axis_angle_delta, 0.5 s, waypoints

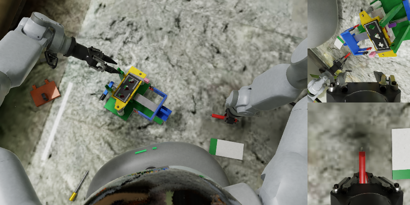R 275 -362 57, 0 0 -100, -91 41 0, 15. L 506 57 304, -32 -74 -59, 80 12 -59, 66. Camera 115 -5 1261, 24 -5 -97, -20 -98 0

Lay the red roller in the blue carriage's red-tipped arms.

right position: 2.4 5.9 13.7; rotation: 0.13 -0.27 0.96 18.9; gripper: 0.0
left position: 0.0 0.0 0.0; gripper: 6.6
